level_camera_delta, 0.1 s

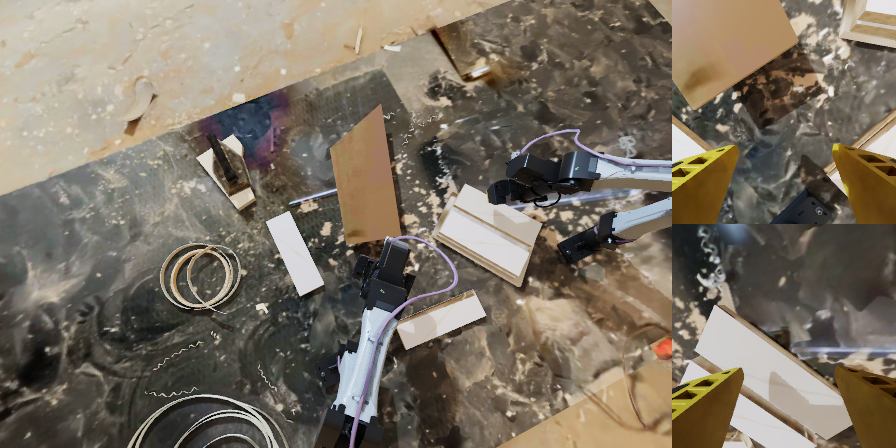R 497 929 347, -12 98 16, 99 11 12, 89. L 123 895 120, 13 93 33, 93 0 -36, 94. Camera 1023, 0 96 27, 100 0 0

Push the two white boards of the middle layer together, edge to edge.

R517507504483555495499 L425503529495466501501
